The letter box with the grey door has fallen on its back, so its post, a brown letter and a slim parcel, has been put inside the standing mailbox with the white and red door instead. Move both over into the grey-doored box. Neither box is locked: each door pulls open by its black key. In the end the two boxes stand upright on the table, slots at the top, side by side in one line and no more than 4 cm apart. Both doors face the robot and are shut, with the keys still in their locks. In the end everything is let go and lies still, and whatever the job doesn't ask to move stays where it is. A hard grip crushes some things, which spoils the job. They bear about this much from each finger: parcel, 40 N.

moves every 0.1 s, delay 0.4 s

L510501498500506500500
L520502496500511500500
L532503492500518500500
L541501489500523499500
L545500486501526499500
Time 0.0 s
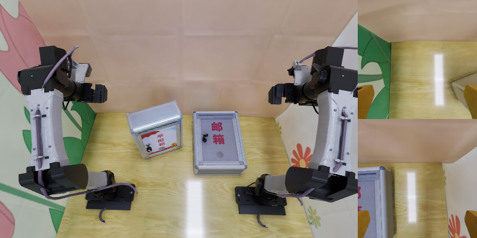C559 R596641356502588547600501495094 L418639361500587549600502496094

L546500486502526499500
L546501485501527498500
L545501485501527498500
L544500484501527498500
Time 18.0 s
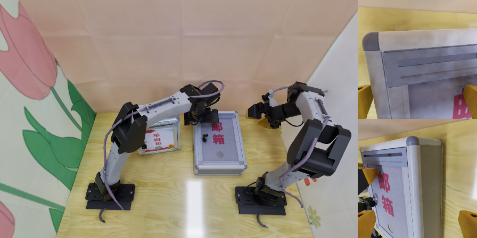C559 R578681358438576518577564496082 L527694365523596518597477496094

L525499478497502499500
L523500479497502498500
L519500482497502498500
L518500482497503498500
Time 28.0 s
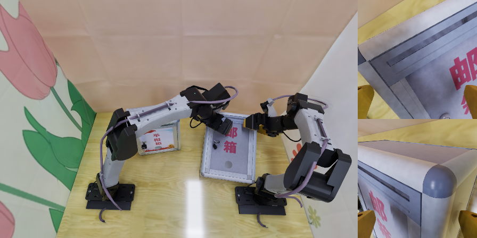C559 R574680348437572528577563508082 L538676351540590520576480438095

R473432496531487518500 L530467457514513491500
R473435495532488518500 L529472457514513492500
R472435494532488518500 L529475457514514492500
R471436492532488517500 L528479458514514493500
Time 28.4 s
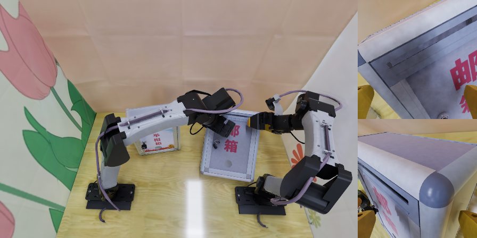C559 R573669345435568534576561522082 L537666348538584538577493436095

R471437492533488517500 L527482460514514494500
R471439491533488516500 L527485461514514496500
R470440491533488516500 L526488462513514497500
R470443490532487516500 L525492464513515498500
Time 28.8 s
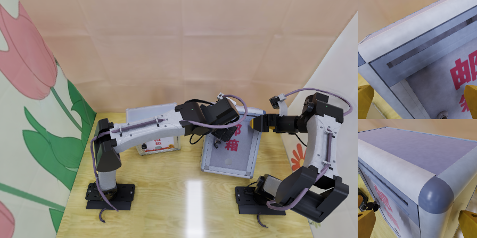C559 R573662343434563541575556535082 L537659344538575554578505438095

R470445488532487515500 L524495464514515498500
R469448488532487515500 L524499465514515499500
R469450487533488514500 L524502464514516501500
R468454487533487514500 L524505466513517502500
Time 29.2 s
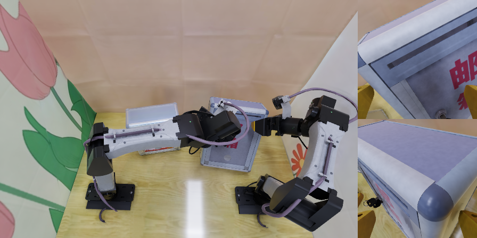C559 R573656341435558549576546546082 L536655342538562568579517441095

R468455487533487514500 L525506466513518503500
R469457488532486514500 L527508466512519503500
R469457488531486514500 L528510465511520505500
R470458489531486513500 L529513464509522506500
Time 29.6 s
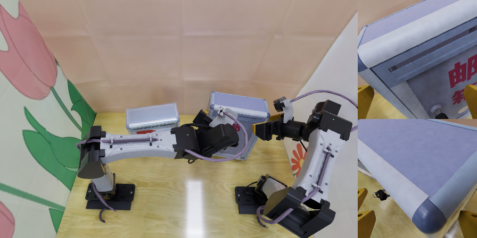C559 R572653338436554555576535554082 L536653341538546580581526447095

R470458489531486513500 L532515464508524507500
R471459489530486513500 L534516464508525508500
R471460489529486513500 L535517464508526509500
R471461489528486513500 L537518463508527510500
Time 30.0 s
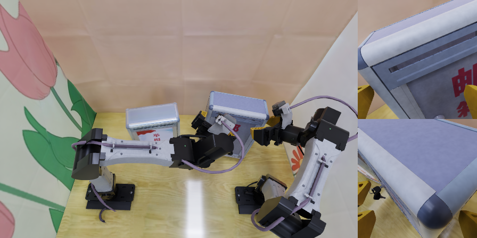C559 R570653336437549560576525560082 L534652341537529588583533455095

R472462488527486513500 L539518463508527510500
R472463487525486513500 L541518463508528511500
R473464488524485512500 L542519464509528511500
R474464488524485511500 L544522465509528512500
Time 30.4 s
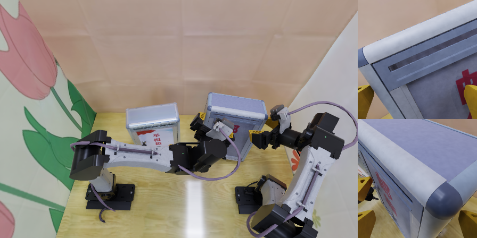C559 R569654335437544564576515564082 L533653341536517592584537460095

R475465489523486511500 L545525465509528514500
R476465489523486510500 L546527465508528515500
R476464488522486511500 L546527466508528515500
R476464488520486512500 L546525466506528515500
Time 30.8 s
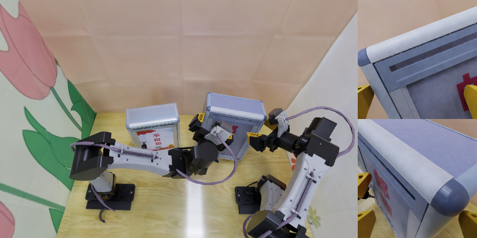C559 R568655335437540567575510565082 L532651340537508593585538463095

R476462488520485512500 L547524466504528515500
R476460488519485512500 L546522467503528513500
R476460489519485512500 L547521467503528512500
R476459490520485512500 L547521467503528512500
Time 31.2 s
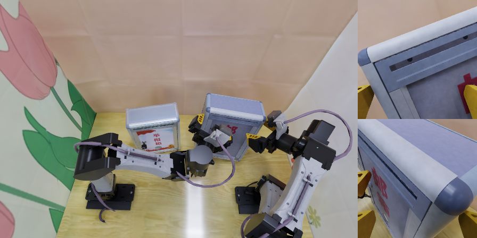C559 R568656335438538568575504566082 L532652340537501593585541466095

R476458490519486513500 L546521467503528512500
R475459490519485513500 L546521467502528512500
R475459489519485513500 L546522467502528512500
R475460489518485513500 L546521467502528511500
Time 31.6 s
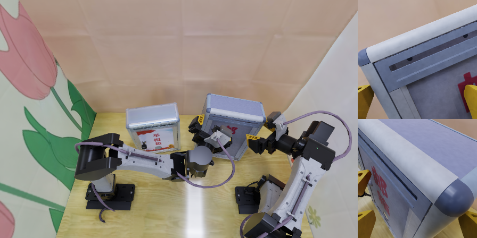C559 R568657334438538568575504566082 L532653340537501593584543467095

R475460488518485513500 L546521467502528511500
R475460488518485513500 L547522467502528511500
R474459489518485513500 L546521468502528511500
R473457489518484512500 L545521469502528511500
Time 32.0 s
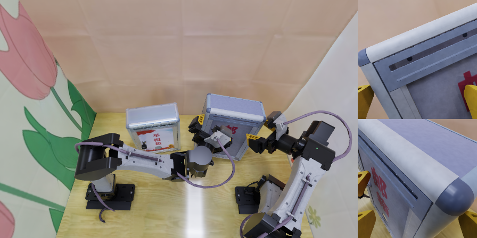C559 R568657335438538569575503566082 L532652340537500593584544467095

R471457488517484513500 L545521470502528511500
R470457487516483513500 L544520471502528511500
R469457486516482513500 L544519472502528511500
R468458485514481513500 L543519473502528511500
R468457485515481512500 L543518474502528511500
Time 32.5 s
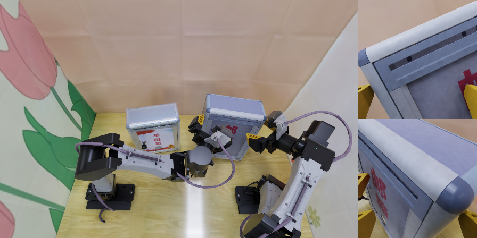C559 R568656335438537569575502566082 L532653340537501593583544467095

R467456485515480512500 L543518475502529510500
R467456485516480512500 L543517475502529510500
R467455484516480512500 L544517476501529510500
R466456484515480512500 L544515476501529509500
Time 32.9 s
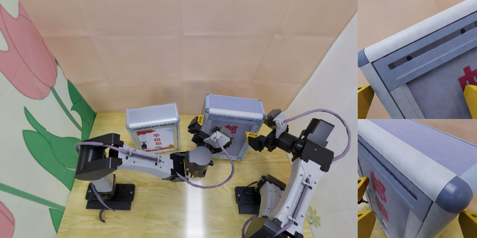C559 R568655336439537569575502566082 L531654340536501593583545467095

R466457483514479512500 L544515477501530509500
R466458483513479512500 L544516478501530509500
R466459483513478512500 L545515478501530509500
R467458486514478512500 L547514480501530508500
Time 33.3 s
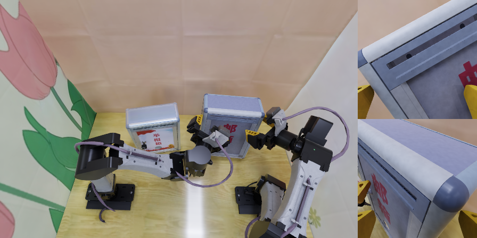C559 R567654337438537569575501566082 L531655341536501593583545468095

R468459488513477512500 L549514481501530508500
R471461489513477512500 L552514481501531508500
R474462490512478511500 L555514481501530508500
R474462489514478511500 L556515479501530508500
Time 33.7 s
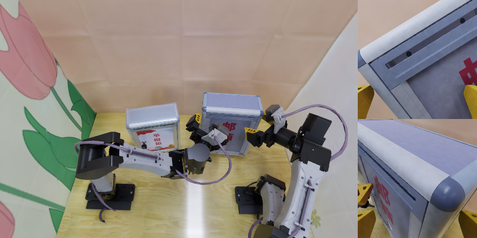C559 R567653339439537570575501566082 L530656344535502594583546468095

R474462489516479510500 L556515478502529507500
R473465486517479510500 L555514475502529505500
R472471484515479510500 L553514473502529505500
R472478482511480511500 L552515472501529506500
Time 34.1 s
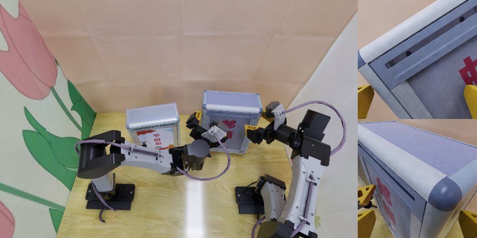C559 R567654342437537569575504566082 L530658347536503593582547466095

R472482482509480511500 L552518471501529507500
R473484480508481511500 L551519469501529507500
R473483478508482511500 L551519466501529507500
R473482476509482511500 L550520463501529508500
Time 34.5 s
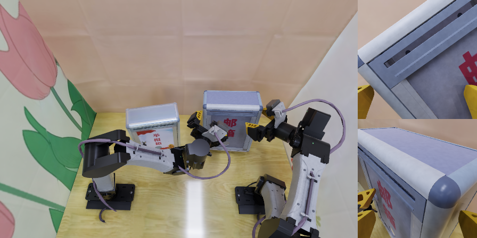C559 R568653344438535570575500567082 L531659348536502593582546467095

R474480475509483511500 L548520460501529508500
R474479476509484510500 L548520458501529508500
R475481476508484511500 L547520457501529508500
R476483477507485511500 L547520456501529508500
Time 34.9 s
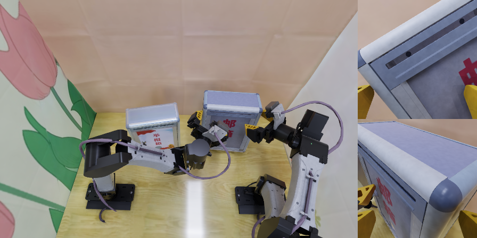C559 R568656344438536569575503566082 L531659348536501593583546467095

R477484479507486511500 L547520456501529508500
R478485480506487510500 L547519456501529508500
R479487481505488511500 L547519456501529508500
R480487482505488511500 L547519456501529508500
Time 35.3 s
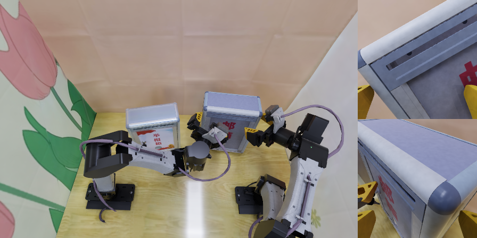C559 R568657341438537569575503566082 L531660347536501593583545468095

R480488483505488511500 L547519456501530508500
R481487483506489510500 L547518456501530508500
R481486483507489510500 L547518457501530508500
R482486484507490510500 L547517457501530508500
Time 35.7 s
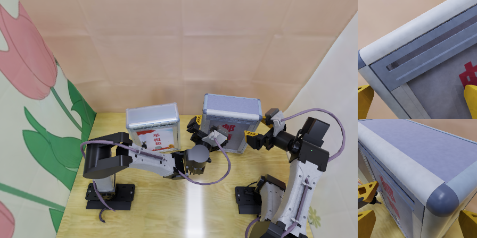C559 R567657338438537569575503566082 L531660344535501594583545468095

R482487486507490509500 L547517457501530507500
R483487487506491509500 L547516457501530507500
R484487487506491509500 L547516458501530507500
R484486488506491509500 L547516459501530507500
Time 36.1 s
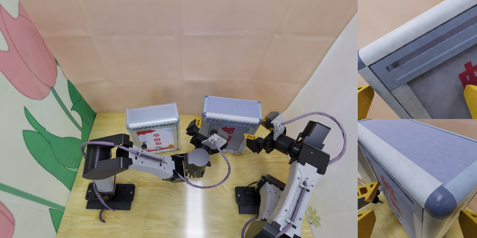C559 R567658335438537569575503566082 L530661342535501594583546469095

R484486491506491509500 L547515461501530507500
R484485493505491509500 L548514463501530507500
R484485493505491510500 L548514463501530507500
R484485492505491510500 L548514463501530507500
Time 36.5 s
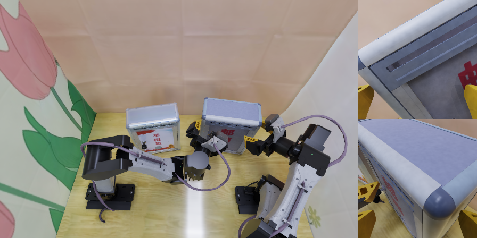C559 R566658333438536570575502566082 L530662340535501594583546469095

R484485493505491510500 L548514463501530507500
R484485493505491510500 L548514463501530507500
R484485493505491510500 L548514463501530507500
R486486493504492509500 L544513467501528506500
R487488494504493508500 L541512470501525506500
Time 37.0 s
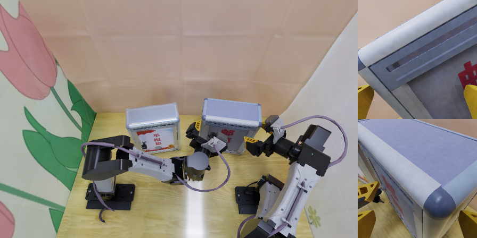C559 R566659333438536570575501566082 L530662340535501594583546469095

R489489495503494507500 L535510475501522505500
R491491496502495506500 L529508480501518504500
R493493497502496505500 L523506485501514504500
R495495498501498503500 L516504489500510503500
R498497499500499502500 L508503494500505502500
R501500499499500501500 L500501498500501501500
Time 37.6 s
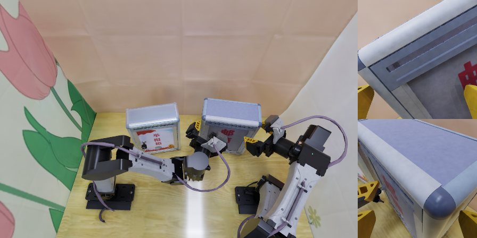C559 R566659333438536569575501566082 L530662340535501594583546469095

R503500499 L499501498
R505499499 L497501499
R505498500 L497502497
R506496502 L497505495500502502500
R507494502502501497500 L496505488500502503500
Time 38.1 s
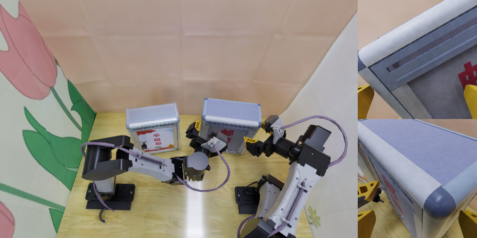C559 R566659333437536569574501567082 L529662340534501594584545469095

R508493501501501497500 L495504482500502503500
R512488500501502497500 L493495475497504503500
R515484499502502496500 L489489473494505504500
R516482499502505492500 L482480480489507501500
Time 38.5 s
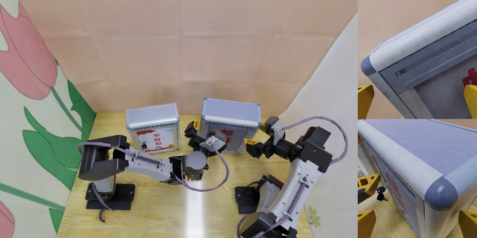C559 R566660332435535567573505568082 L528660339535500594584544469094

R514483499501506488500 L478473487485509496500
R512484496494511487500 L483468500480510492500
R513486493486515489500 L491465508477512490500
R513488490479519492500 L496469515475511491495
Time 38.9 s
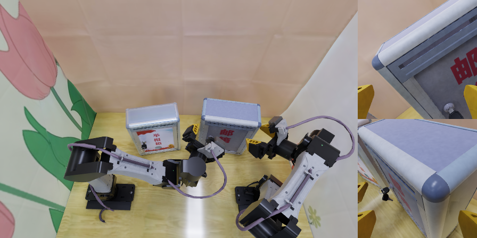C559 R568658330435536567575511566082 L525658332540507591577551462094

R515490490476520493500 L498475517474512494495
R512492487474520494500 L499479515473512496494
R512492487473521494500 L498480513472513497494
R509492486471521495500 L497480510472513498494
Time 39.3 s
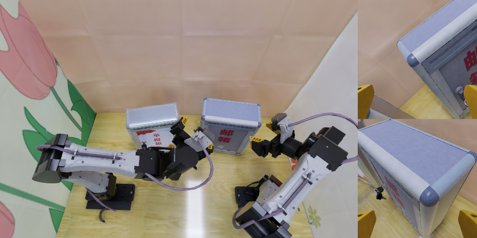C559 R570651329446544571580503559082 L516648333546525585572546448093

R508492486470522495500 L496481508473513498494
R506495490471523495495 L497484506474512499494
R505498494472525494495 L499491506475512500494
R499501499476526492494 L501497505477511501494
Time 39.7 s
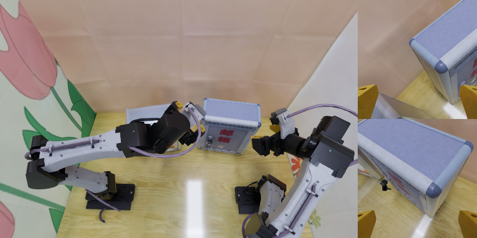C559 R569647326454559566586509551082 L511641339550545574567534434085

R494502504480527490495 L502498504480511501494
R488504508488527489494 L505500501485510500494
R484504512495527489494 L506501501489508500494
R483502514501525490500 L506504500492507501494
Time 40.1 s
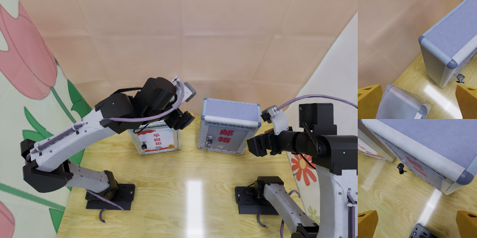C559 R562644318457578545586521546076 L503632345554564555562514423076

R480500515506524492494 L506505501494505501494
R476501513509520494495 L506507502496503501494
R471501511511518495500 L505508502497502502494
R480497513511516497500 L504508503497501502494
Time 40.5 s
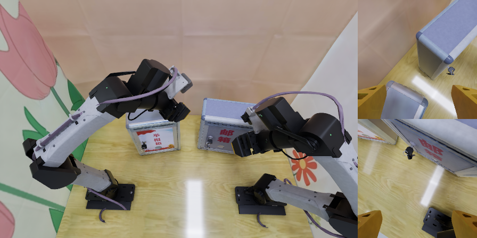C559 R552648315468590530591521537068 L502630345557570542558502418067

R479498512513514498495 L504508504497501503494
R474498510515512499495 L503507503498501502494
R466502507516511498500 L502504502499500501494
R475500510514510498500 L501501501500500500494
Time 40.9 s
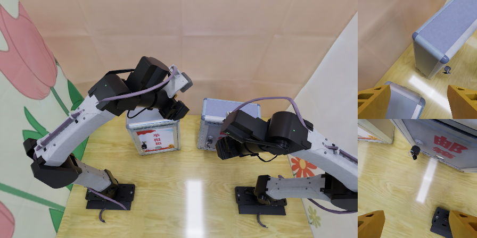C559 R541653314480593531595511528063 L502629345559570539555500417058

R474500510515510500500 L500501501500500500494
R471500509517509502500 L500501501500500500494
R463504506518508501500 L500501501500500500494
R473500509516508500500 L501501500500500500494
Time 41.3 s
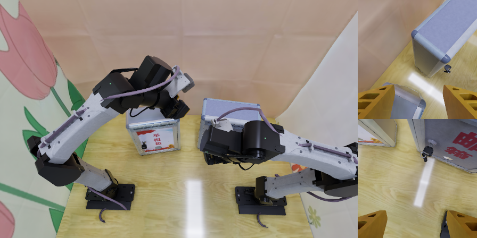C559 R531656311485592537597505525058 L503631346558572537555499416049

R472500511516508501495 L501501500500500500494
R466499511517507503495 L500501500500500500494
R459502509519506503495 L500501500500500500494
R469500510517505502500 L500501500500500500494
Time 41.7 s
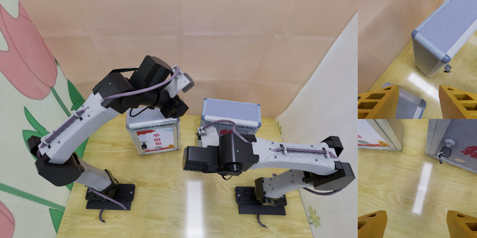C559 R522662309489589545598501522058 L503631346558572537555499416040

R468498513517505504494 L500501500500500500494
R463497515518505505495 L500501500500500500494
R456501514520504504500 L500501500500500501494
R467500514518504502500 L500501500500500501494
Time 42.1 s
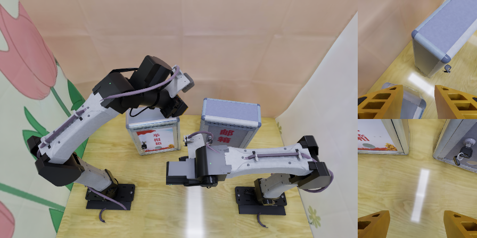C559 R512667307493585552598497519052 L503631346558572537555499416031

R466498516518504503500 L500501500500500501494
R461495519518504505500 L500501500500500501494
R454498519519503505500 L500501500500500501494
R466498518517502503500 L500501500500500500494
